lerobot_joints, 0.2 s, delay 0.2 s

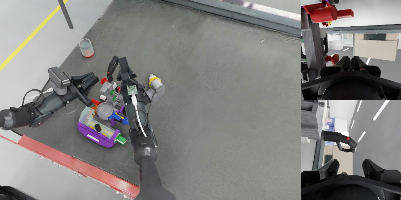R joints 31 114 -72 -7 -46 88, 494 21 235, 81 56 17, -21 1 98, 46. L joints -4 104 -46 22 -50 -13, 471 145 149, 90 -43 -8, 43 90 0, 0. Camera 131 -195 760, 46 17 -87, 35 -94 0
{"right_j1.pos": 31.3, "right_j2.pos": 113.6, "right_j3.pos": -71.7, "right_j4.pos": -7.1, "right_j5.pos": -46.3, "right_j6.pos": 88.2, "right_grip.pos": 53, "left_j1.pos": -4.2, "left_j2.pos": 103.8, "left_j3.pos": -46.2, "left_j4.pos": 22.0, "left_j5.pos": -50.2, "left_j6.pos": -13.0, "left_grip.pos": 0}

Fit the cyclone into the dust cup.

{"right_j1.pos": 31.4, "right_j2.pos": 113.4, "right_j3.pos": -72.5, "right_j4.pos": -7.0, "right_j5.pos": -46.2, "right_j6.pos": 88.1, "right_grip.pos": 53, "left_j1.pos": -4.9, "left_j2.pos": 103.7, "left_j3.pos": -46.1, "left_j4.pos": 20.9, "left_j5.pos": -50.1, "left_j6.pos": -12.6, "left_grip.pos": 0}
